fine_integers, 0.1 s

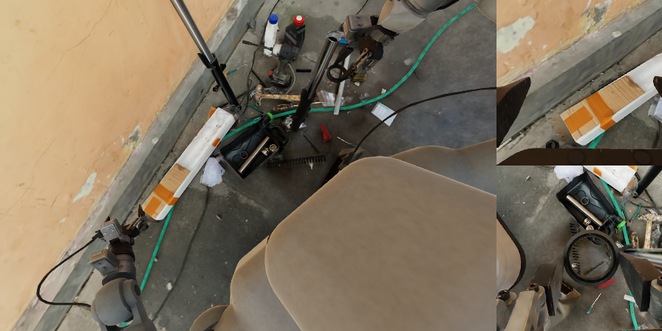R 289 -363 643, 18 30 -94, 84 -55 -1, 50. L 425 328 378, 79 -23 -57, -27 -96 1, 101. Camera 121 65 1198, 20 -16 -96, -62 -78 0
28854,-36263,64329,-25757,-13892,-4540,4956,42496,32839,37804,26476,-3583,13742,10140

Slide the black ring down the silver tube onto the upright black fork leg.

32743,-41101,67565,-26830,-12529,-4699,3916,42496,32839,37804,26475,-3583,13742,10140
